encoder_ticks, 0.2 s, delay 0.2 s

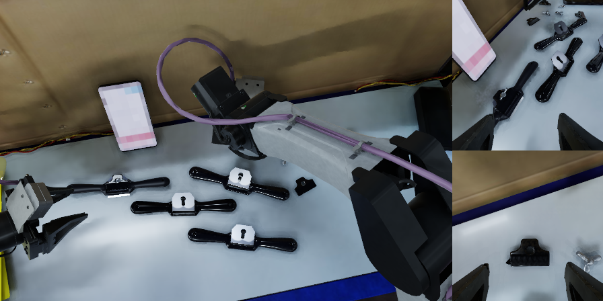R joints 28 125 89 -33 21 42, 459 -53 61, 46 -15 -87, -31 -95 0, 57. L joints 33 118 73 -64 63 110, 344 272 110, 35 -83 -44, -92 -40 1, 49. Camera 112 50 739, 41 -8 -91, -19 -98 0
2365,3468,3064,1667,2284,2525,57,2420,3395,2882,1325,2760,3302,49

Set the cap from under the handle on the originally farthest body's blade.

2362,3481,3055,1689,2283,2522,58,2420,3395,2882,1325,2760,3302,49
